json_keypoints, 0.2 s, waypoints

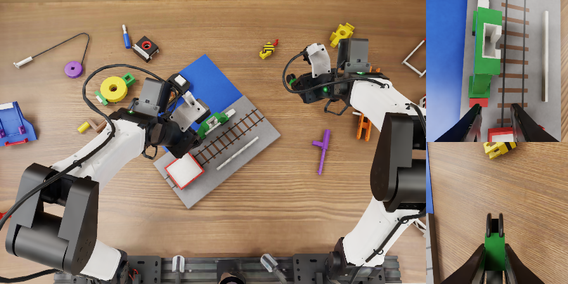R 452 -192 56, 43 44 -79, 39 -88 -28, 16. L 306 74 67, 15 -52 -84, -73 -63 26, 24. Camera 29 21 890, 31 1 -95, -1 -100 -1
{"right": {"points": [400.6, -245.1, 150.9, 445.2, -176.3, 61.5, 459.0, -207.6, 51.4]}, "left": {"points": [287.1, 136.4, 168.2, 289.6, 60.5, 72.8, 321.5, 88.0, 61.6]}}

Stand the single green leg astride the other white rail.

{"right": {"points": [397.4, -224.0, 162.1, 434.2, -155.7, 70.0, 439.1, -173.0, 61.3]}, "left": {"points": [280.7, 144.6, 150.7, 268.6, 53.2, 71.0, 296.3, 78.3, 49.6]}}
